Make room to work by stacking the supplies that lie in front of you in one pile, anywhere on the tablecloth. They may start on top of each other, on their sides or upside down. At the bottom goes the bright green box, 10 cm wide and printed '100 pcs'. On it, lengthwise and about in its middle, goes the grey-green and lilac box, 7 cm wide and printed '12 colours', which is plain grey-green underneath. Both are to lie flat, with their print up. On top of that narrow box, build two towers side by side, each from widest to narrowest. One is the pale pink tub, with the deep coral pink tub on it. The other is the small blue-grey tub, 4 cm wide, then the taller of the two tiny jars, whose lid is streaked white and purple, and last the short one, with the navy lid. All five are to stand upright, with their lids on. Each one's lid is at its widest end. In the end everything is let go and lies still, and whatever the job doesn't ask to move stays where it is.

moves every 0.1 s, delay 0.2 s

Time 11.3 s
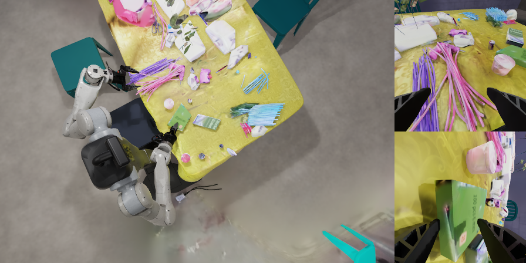C584 R470851294528562574528421555054e456809167 L413826362580559509513497401083e334802283

R495500488
R495501487
R495498488
R496495490
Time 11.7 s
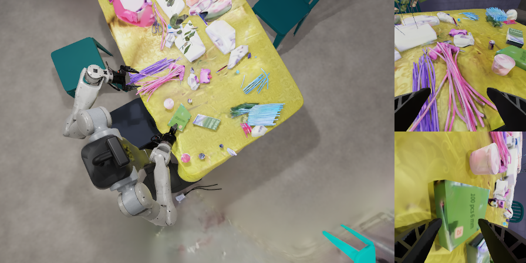C584 R468849291527561574528421555055e457808166 L413826362580559509513497401083e334802283

R502486492500500500507
R508480492500500500507
R517472494
R522467496
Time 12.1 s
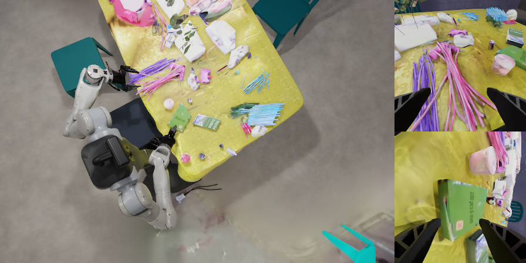C584 R469843288527562574529422555061e460805163 L413826362580559509513497401083e334802283

R523467498
R521470498
R516478498
R512484499
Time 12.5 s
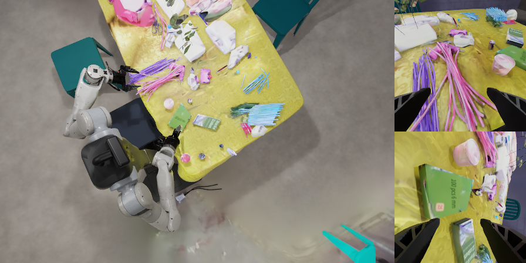C584 R477832287526562574529422555061e464802162 L413826362580559509513497401083e334802283

R505493499
R502497499
hold
hold
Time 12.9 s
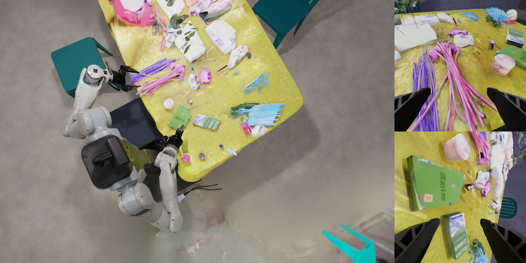C584 R479828287527561574528421555061e466801162 L413826362580559509513497401083e334802283

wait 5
R504502498499501500500e500501500
R514507494497505503500e498502501
R526513487495511507500e495504502
R535517481495516511500e492507502
R540521473494520515500e490508502
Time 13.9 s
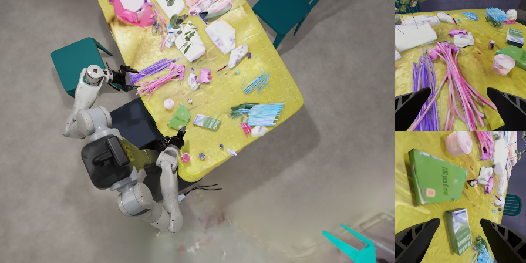C584 R487831283530567568540427556061e465802162 L413826362580559509513497401083e334802283

R542524466494523519500e488509503
R539524461495524522500e487509503
R533523457496525524500e486509503
R526520456498525526500e485509503
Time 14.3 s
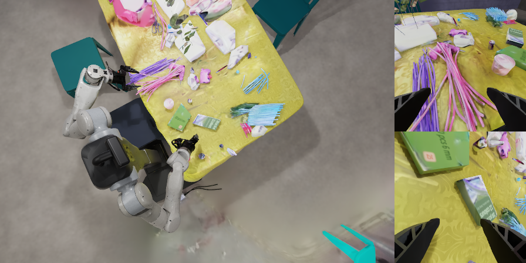C584 R501840270528580553570445546061e461805163 L413826362580559509513497401083e334802283

R518516458501524527500e484508502
R512512462503522525500e485507501
R506509467504519523500e486506501
R502506474504516520500e488505501
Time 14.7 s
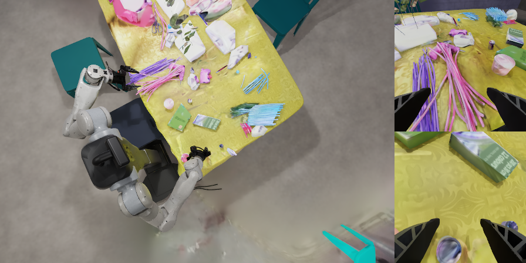C584 R509846252509588547597482515061e455808164 L413826362580559509513497401083e334802283

R501503481504512515500e491504501
R500502489503507509500e493502500
R499502495501504503500e496501500
R499502499
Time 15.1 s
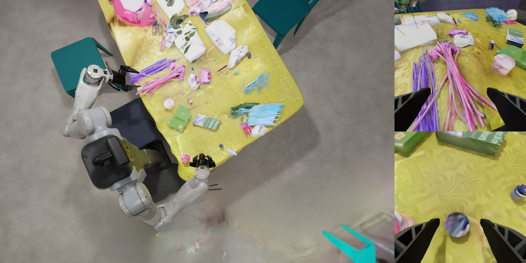C584 R509847245501587550600499501061e452809164 L413826362580559509513497401083e334802283

R498501500
hold
hold
hold
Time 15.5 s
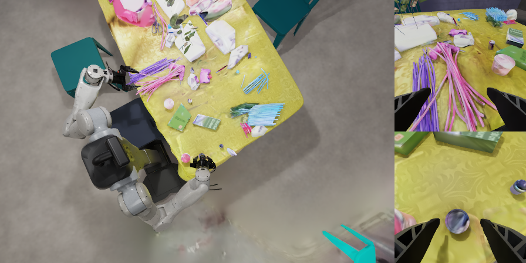C584 R509847245501587550600500499061e451809164 L414826362580559509513498401083e334801284

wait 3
L501499501e499500501
L503497502501501500500e498498505
L506494504502502499500e496496510
L510491506503504499500e494494516
L513488508503505499500e492491522
L516485508503506499500e491488526
L519484508504507498500e491486529
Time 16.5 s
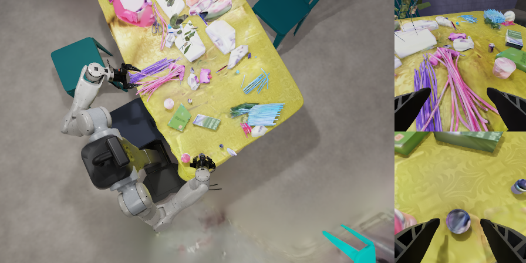C584 R509847245501587550600500499061e451809164 L418822364582557507508501400083e332799290

L524483508504508498500e492483533
L527482506503508499500e493480537
L530480504503508498500e495477539
L533481502503509498500e498473541
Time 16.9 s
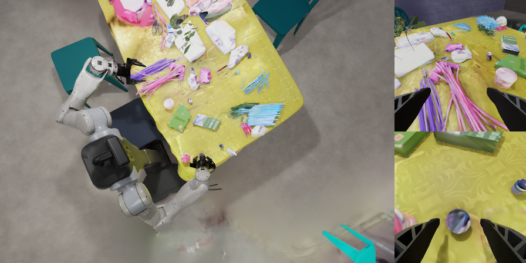C584 R509847245501587550600500499061e451809164 L429813368584554500496507400083e329790306

L536482500502510499500e502470544
L539483497501509500500e507468546
L541485493500509500500e512465545
L543487489499509501500e517463544
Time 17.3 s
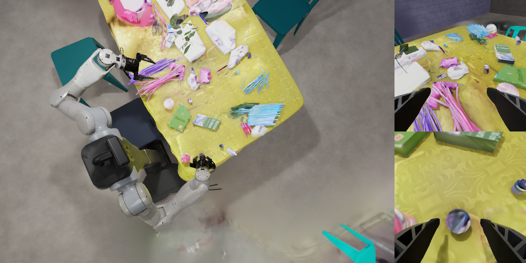C584 R509847245501587550600500499061e451809164 L446804367585552490482509402083e331777324

L544491487498508502500e523462543
L546494483498508502500e529461540
L546499481497507503500e535461537
L545503478497505505500e540462533
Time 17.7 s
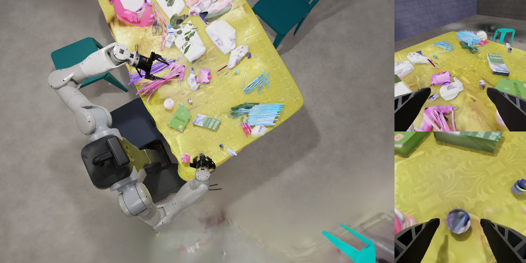C584 R509847245501587550600500499061e451809164 L465799361582553478471506405083e341762341

L545508476497504506500e545463528
L544511472497504506500e551465524
L542516471498503507500e554467518
L540518471499502508500e557469512
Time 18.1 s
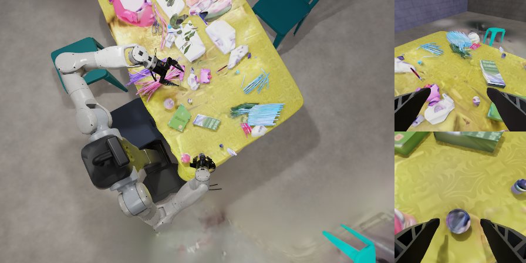C584 R509847245501587550600500499061e451809164 L485803349576558470465498406083e361746353

L538523468499501508500e559473507
L533528468500500509500e559477501
L529530468501499509500e559481495
L527531468502499509500e558484490
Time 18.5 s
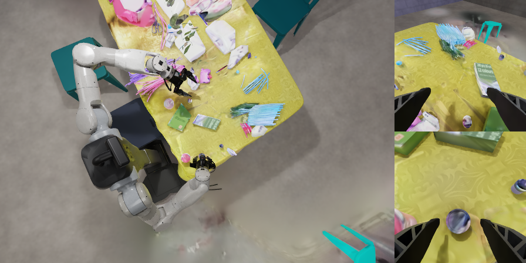C584 R509847245501587550600500499061e451809164 L501812336568566469465493407083e385735355

L522533468502499509500e556488486
L519533469503498508500e553491482
L515533470504498508500e550494479
L512531471505499507500e546496477
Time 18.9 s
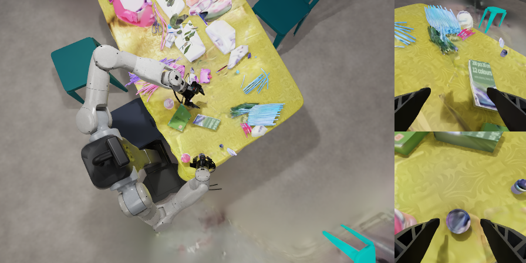C584 R509847245501587550600500499061e451809164 L510825322560575473468491406083e408730349

L510530474505498507500e541498476
L507528476505498506500e537500475
L505525478505499505500e532501476
L503522480504499504500e527502477
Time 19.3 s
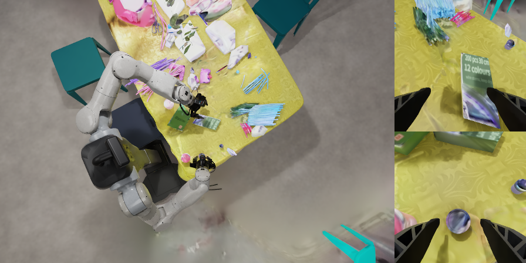C584 R509847245501587550600500499061e451809164 L514837310553582480471495404083e425729340

L502519483504499503500e522502479
L501516487504499503500e518503482
L500512489503499503500e514503486
L500508493502499502500e510502490
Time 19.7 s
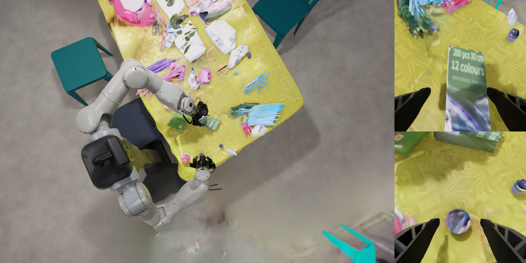C584 R509847245501587550600500499061e451809164 L515844304549585484472498404083e433729333

L500506496e506501494
L500503500e502501497
hold
hold
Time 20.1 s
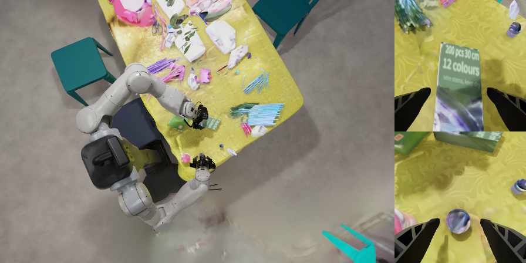C584 R509847245501587550600500499061e451809164 L515846302548587486473499404083e437730329

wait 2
L503502499
L506504497
L506509497
L505512497
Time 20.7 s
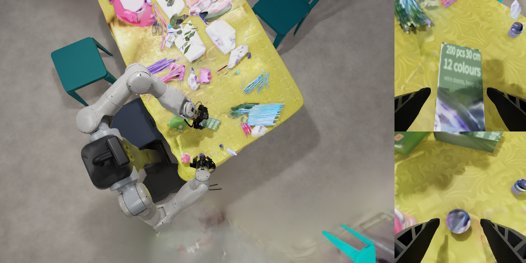C584 R509847245501587550600500499061e451809164 L516847302548587486474500404083e438731328

L504514497e510507489
L504514497e510506488
L503510500
L502507500
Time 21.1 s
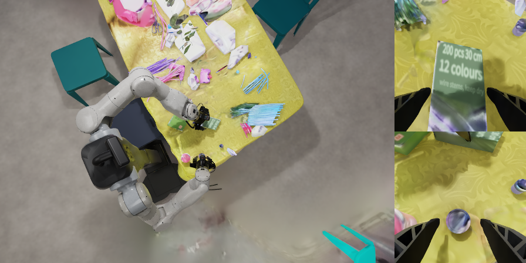C584 R509847245501587550600500499061e451809164 L518853301548587486473500404083e441734326

L502504499
L501504499
L500502499501501500479e504498493
L499501499501501500479e504496493
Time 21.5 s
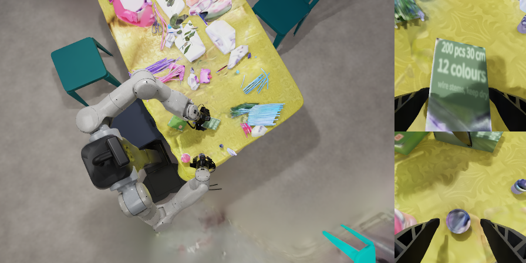C584 R509847245501587550600500499061e451809164 L519855301548587487474500404078e442736324

L500499499500500500489
L500500500499500500494
L500500499500500500495
L500500500500500500495
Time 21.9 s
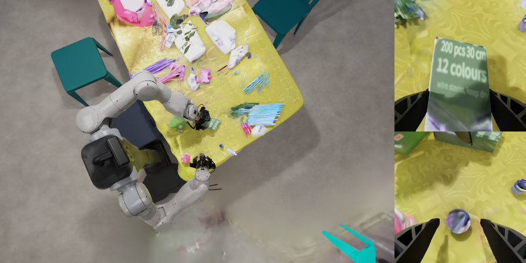C584 R509847245501587550600500499061e451809164 L518855300548587486473500404067e443735323

L500495499500500500505
L500490499
L499488500500508500500
L497489501500516500500
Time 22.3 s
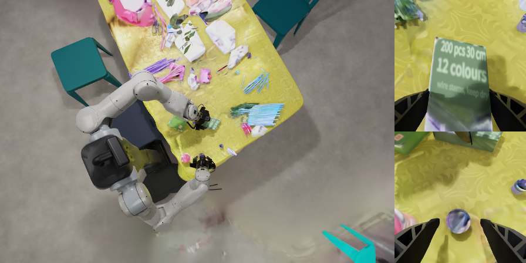C584 R509847245501587550600500499061e451809164 L518852300548587485470500405067e442733323

L495491504500518500500e498488497
L495491504500518500500e499489496
L494491503501519500500
L493492503501518499500
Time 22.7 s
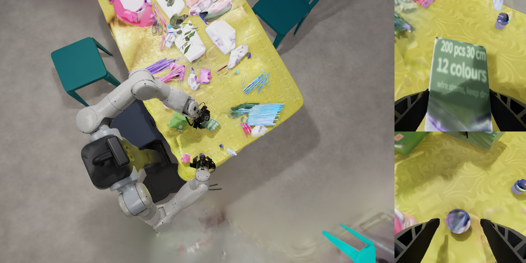C584 R509847245501587550600500499061e451809164 L516848299541587472445499416067e441730323

L493493503501518499500
L492493503500518500500
L493493504500518500500
L493493505501518500500
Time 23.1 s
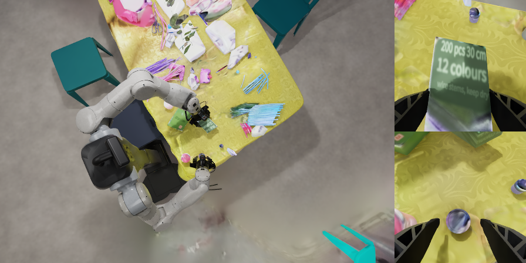C584 R509847245501587550600500499061e451809164 L512846299533587463426499432067e441728322

L493493504501518499500
L493493503500519499500
L492494503500519500500
L493495503501518500500
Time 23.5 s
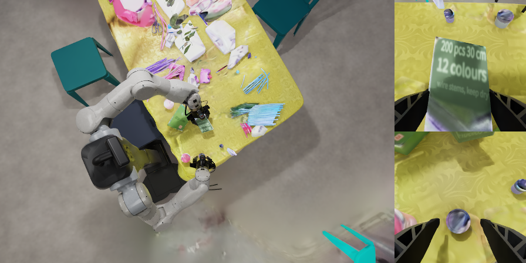C584 R509847245501587550600500499061e451809164 L508843300520586454409500459067e441728322

L493495502501518500500
L492495502500518500500
L492495503500518500500
L492494503500519500500
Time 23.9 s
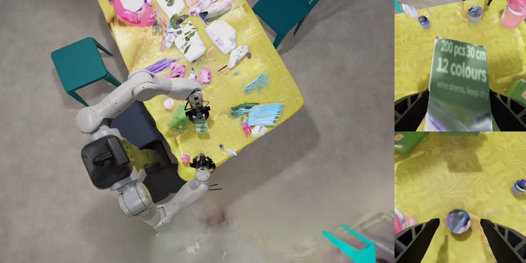C584 R509847245501587550600500499061e451809164 L504840300507586450401500486067e442730321

L492494502500519499500
L493495502501518499500
L492495501501519500500
L492494501500519500500
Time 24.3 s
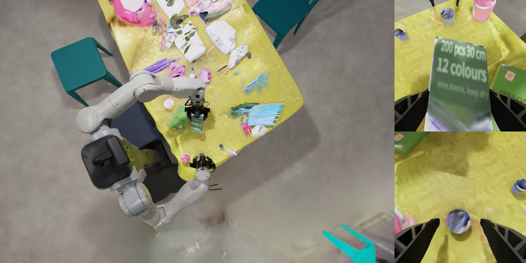C584 R509847245501587550600500499061e451809164 L501838301495587450401500511067e443732320

L493494501500519500500
L493494501500519500500
L493494501500518499500
L492494502500518499500
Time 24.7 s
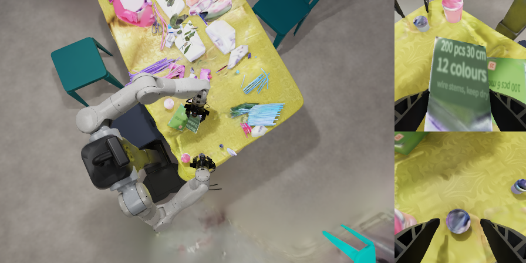C584 R509847245501587550600500499061e451809164 L496836302479587455409500542067e445734318

L495496500500511500500
hold
hold
hold
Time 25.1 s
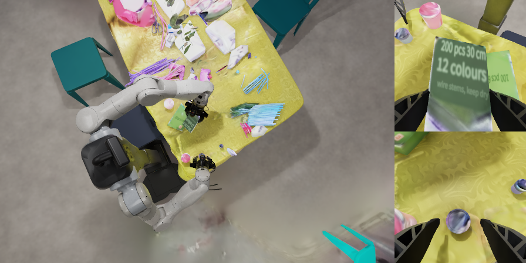C584 R509847245501587550600500499061e451809164 L495834302474587458415500553067e446734317

hold
L495502501
L490505502
L488505503
L488504504
L487505504e491496514
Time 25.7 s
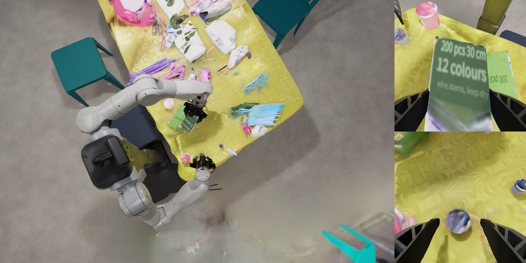C584 R509847245501587550600500499061e451809164 L491836302473587458416500553067e444733319

L485506504e490497517
L490503499
L490503500
L489504503
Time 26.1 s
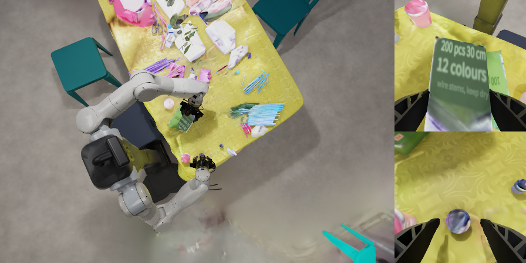C584 R509847245501587550600500499061e451809164 L486838303473587458416500554067e442731322

L486506505
L490504503e492500513
L490505503e491501514
L488506501
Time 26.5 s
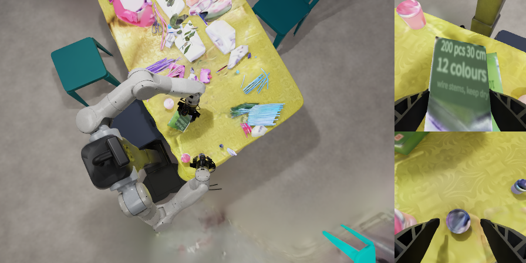C584 R509847245501587550600500499061e451809164 L482840304473587458416500554067e440730324

L486507501
L490504503
L492506503
L491510503
